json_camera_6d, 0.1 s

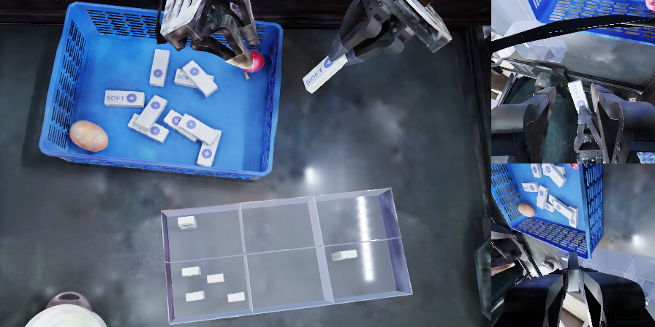R 115 -134 583, -66 48 58, 75 36 55, 8. L 4 -138 570, 62 52 59, 17 -82 55, 36. Camera 729, 4 -24 -97
{"right": {"position": [0.115, -0.134, 0.583], "rotation": [-0.050, -0.801, 0.597, 0.751, 0.364, 0.551], "gripper": 0.008}, "left": {"position": [0.004, -0.138, 0.570], "rotation": [-0.767, 0.237, 0.596, 0.172, -0.819, 0.547], "gripper": 0.036}}

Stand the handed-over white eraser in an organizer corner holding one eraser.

{"right": {"position": [0.147, -0.079, 0.564], "rotation": [-0.392, -0.846, 0.362, 0.791, -0.109, 0.601], "gripper": 0.000}, "left": {"position": [-0.043, -0.154, 0.580], "rotation": [-0.745, -0.230, 0.627, 0.477, -0.840, 0.259], "gripper": 0.035}}
